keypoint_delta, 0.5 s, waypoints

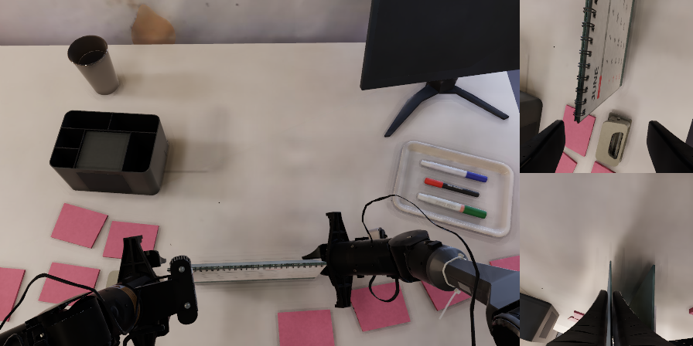R 79 806 215, -62 76 17, 6 27 -96, 2. L -165 660 137, 14 91 39, 14 37 -92, 66. Camera 849, -2 90 44, 100 2 0

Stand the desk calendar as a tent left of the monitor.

R502506533508500512507500522 L425509554552485487481530460
